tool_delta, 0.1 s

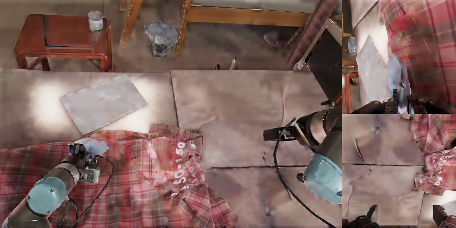R 381 576 424, -6 88 47, -99 0 -13, 87. L -187 851 477, 6 67 74, -4 74 -67, 16. Camera 993, 10 77 63, 99 -13 0

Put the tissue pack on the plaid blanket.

R500500500500500500501 L498504498500500500485
